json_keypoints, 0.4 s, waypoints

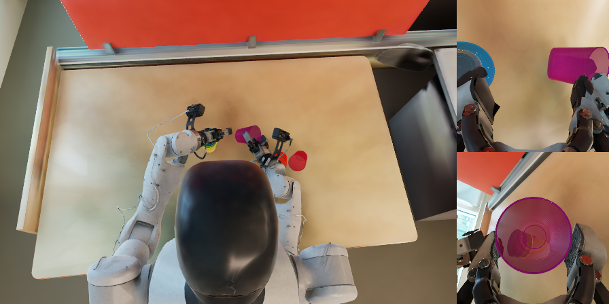R 505 -134 185, 91 34 -23, 5 -65 -76, 80. L 522 -13 190, 44 -61 -65, -16 -77 62, 89. Camera 6 -10 1323, 36 -2 -93, -6 -100 0
{"right": {"points": [395.6, -174.2, 212.6, 502.5, -101.2, 223.1, 507.9, -166.0, 147.7]}, "left": {"points": [469.1, 60.5, 268.3, 513.8, -55.1, 223.7, 530.8, 28.8, 156.3]}}

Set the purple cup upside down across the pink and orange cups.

{"right": {"points": [387.8, -174.0, 187.0, 489.5, -106.8, 226.1, 505.2, -143.3, 146.5]}, "left": {"points": [468.9, 63.2, 257.9, 523.0, -54.4, 233.3, 518.5, 11.7, 147.3]}}
